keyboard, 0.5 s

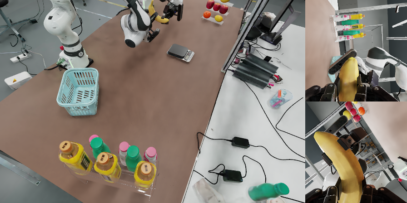R 54 593 1172, 42 -5 90, -48 83 27, 37. L 114 607 1146, -41 1 -91, -9 -100 3, 30. Camera 881, 5 81 58, 100 -7 0

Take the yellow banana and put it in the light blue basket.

R> r1 x36 L> d1 f1 w1 z40
